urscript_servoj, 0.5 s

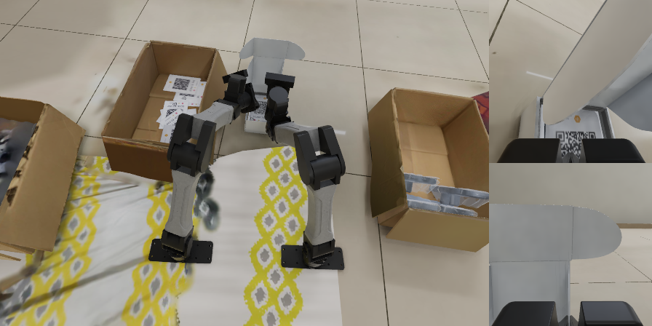R joints 19 121 74 51 28 -3, 588 -97 178, 98 -16 8, -16 -99 1, 1. L joints -17 128 93 4 12 -30, 557 -21 78, 74 -45 -50, -15 -84 53, 0. Camera -147 22 878, 48 0 -88, 4 -100 2
servoj([0.3276, 2.1037, 1.2968, 0.8969, 0.4887, -0.0546]) # right
rq_move(253) # right
servoj([-0.3000, 2.2311, 1.6291, 0.0639, 0.2071, -0.5311]) # left
rq_move(255) # left

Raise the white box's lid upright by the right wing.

servoj([0.3295, 2.1006, 1.2949, 0.8829, 0.4958, -0.0525]) # right
rq_move(128) # right
servoj([-0.2919, 2.2140, 1.6173, 0.0272, 0.1971, -0.5155]) # left
